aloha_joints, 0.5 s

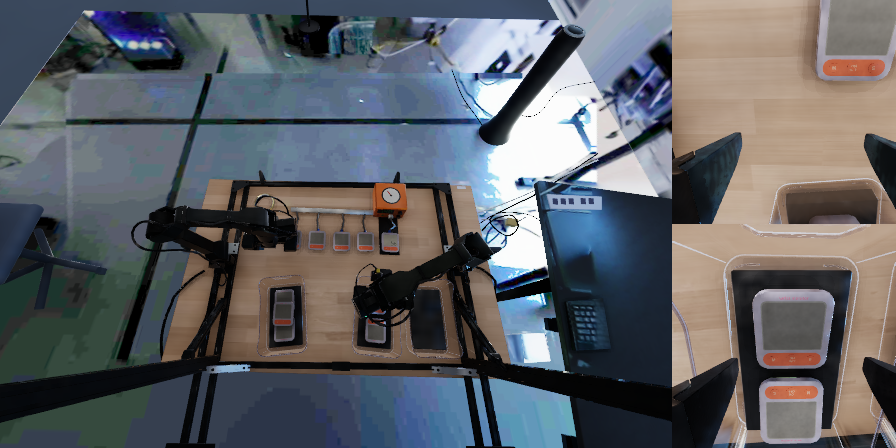R joints 26 112 96 -76 0 120, -159 -129 112, 1 -2 -100, -8 -100 2, 79. L joints 9 79 56 -69 0 -80, 28 250 102, 0 2 -100, -3 -100 -2, 79. Camera -275 24 1013, 41 0 -91, 1 -100 1
[0.152, 1.372, 0.977, -1.201, -0.001, -1.403, 0.98, 0.450, 1.963, 1.679, -1.319, -0.005, 2.090, 1.00]

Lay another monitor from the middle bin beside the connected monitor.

[0.152, 1.372, 0.977, -1.201, -0.001, -1.403, 1.00, 0.437, 1.984, 1.478, -1.089, -0.007, 2.074, 1.00]
